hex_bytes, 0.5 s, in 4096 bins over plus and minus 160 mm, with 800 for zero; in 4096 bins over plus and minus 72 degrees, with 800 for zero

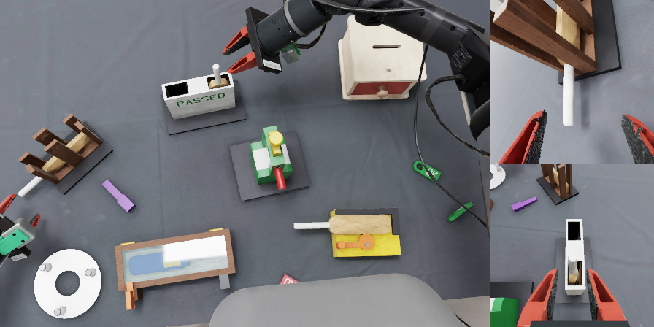R -24 697 345, -70 70 -14, -20 0 98, 32. L -447 856 95, 18 58 80, 53 63 -57, 56. Camera 921, 0 98 22, 100 0 0

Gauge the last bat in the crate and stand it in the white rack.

800800800800800800AAB7B47869B58AA80684B6D8
